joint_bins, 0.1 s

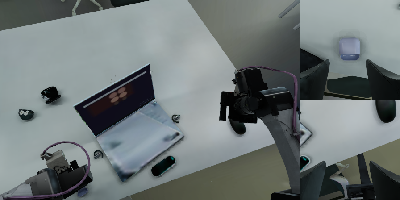R joints 14 102 110 -78 7 17, 353 -323 228, 35 -4 -94, -8 -100 1, 73. L joints -59 69 46 -69 -21 -92, 109 267 83, 29 20 -94, 54 -84 -1, 61. Camera 64 -19 895, 47 0 -88, 4 -100 1

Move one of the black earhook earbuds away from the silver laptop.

133 136 132 128 130 134 200 128 128 128 129 129 129 181
